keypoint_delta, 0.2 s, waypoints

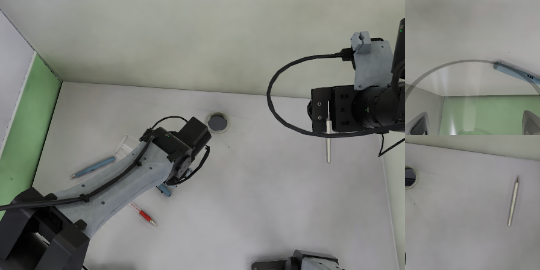R 236 454 232, -3 88 47, 100 -1 8, 98. L -159 681 221, -57 73 37, -47 9 -88, 66. Camera 765, 0 93 37, 100 0 0

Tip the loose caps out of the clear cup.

L487488516569541513546517495
